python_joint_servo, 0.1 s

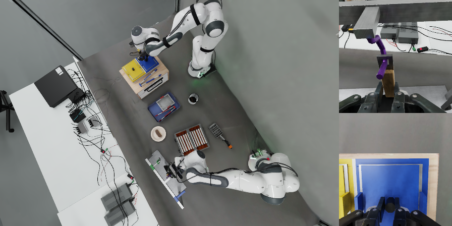R joints -20 -16 -8 -136 -4 120 60, 399 -730 269, -4 0 -100, -99 -14 4, 17. L joints -26 29 -7 -100 82 147 -105, 700 167 202, 78 11 -62, 14 -99 0, 18. Camera 563 -58 1479, -8 -15 -99, -86 50 0
right.servo_j([-0.341, -0.284, -0.146, -2.373, -0.073, 2.088, 1.040])
right.gripper.move(0.017)
left.servo_j([-0.456, 0.508, -0.116, -1.754, 1.436, 2.559, -1.828])
left.gripper.move(0.018)

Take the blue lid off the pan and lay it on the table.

right.servo_j([-0.340, -0.293, -0.143, -2.394, -0.075, 2.105, 1.043])
right.gripper.move(0.000)
left.servo_j([-0.461, 0.479, -0.110, -1.796, 1.436, 2.552, -1.850])
left.gripper.move(0.000)
